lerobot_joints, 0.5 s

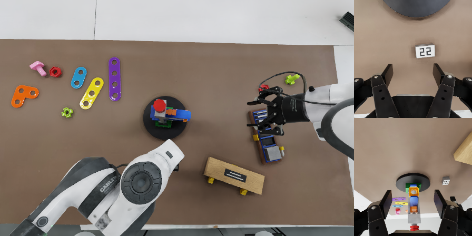R joints 6 2 -3 -116 38 115 82, 561 -241 202, 2 56 -83, -100 8 3, 70. L joints -22 0 -23 -126 0 126 -38, 398 62 107, 0 0 -100, -6 -100 0, 72. Camera 459 9 765, 16 -2 -99, 0 -100 2
{"right_j1.pos": 6.0, "right_j2.pos": 1.6, "right_j3.pos": -2.8, "right_j4.pos": -115.6, "right_j5.pos": 37.8, "right_j6.pos": 115.4, "right_j7.pos": 82.3, "right_grip.pos": 80, "left_j1.pos": -21.9, "left_j2.pos": -0.1, "left_j3.pos": -23.2, "left_j4.pos": -126.5, "left_j5.pos": -0.4, "left_j6.pos": 126.3, "left_j7.pos": -38.1, "left_grip.pos": 82}

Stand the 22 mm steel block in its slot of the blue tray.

{"right_j1.pos": 6.0, "right_j2.pos": 1.6, "right_j3.pos": -2.8, "right_j4.pos": -115.7, "right_j5.pos": 37.8, "right_j6.pos": 115.4, "right_j7.pos": 82.3, "right_grip.pos": 79, "left_j1.pos": -24.7, "left_j2.pos": 8.3, "left_j3.pos": -23.9, "left_j4.pos": -126.2, "left_j5.pos": 4.3, "left_j6.pos": 133.4, "left_j7.pos": -50.6, "left_grip.pos": 82}
